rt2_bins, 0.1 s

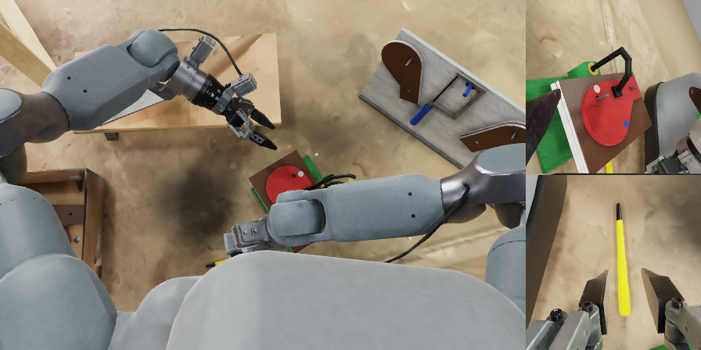R 135 93 93, -21 34 -92, 94 32 -9, 28. L 374 43 243, -35 -85 -40, -65 -9 76, 100. Camera 103 41 1190, 20 2 -98, 11 -99 0

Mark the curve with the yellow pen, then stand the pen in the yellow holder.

0 125 130 118 128 128 128 181 128 128 128 128 128 128 2
